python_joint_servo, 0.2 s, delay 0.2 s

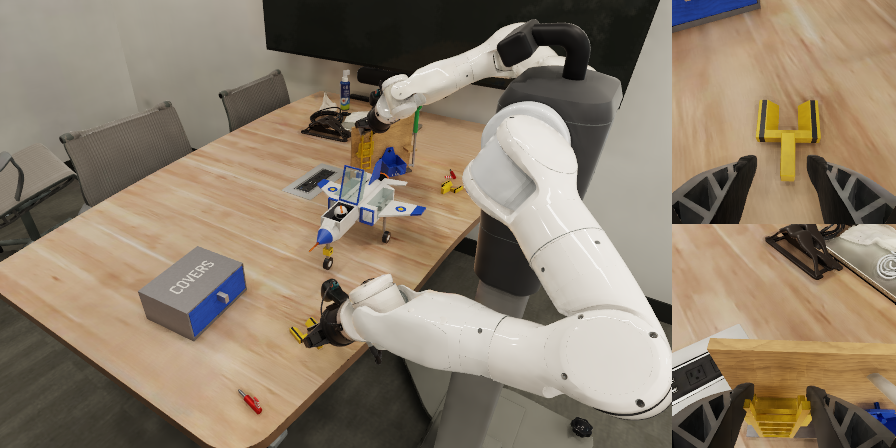R joints 13 -28 -33 -100 132 -4 -62, 533 -395 182, 59 -42 -69, -58 -81 0, 38. L joints 154 -45 -119 -129 -37 29 -12, 273 307 61, 61 -26 -75, -39 -92 0, 34. Camera -65 823 744, 42 -71 -56, -86 -51 0
right.servo_j([0.223, -0.487, -0.574, -1.744, 2.303, -0.078, -1.077])
right.gripper.move(0.038)
left.servo_j([2.681, -0.782, -2.076, -2.247, -0.646, 0.505, -0.213])
left.gripper.move(0.034)

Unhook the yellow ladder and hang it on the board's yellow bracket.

right.servo_j([0.207, -0.495, -0.576, -1.732, 2.299, -0.086, -1.064])
right.gripper.move(0.000)
left.gripper.move(0.033)
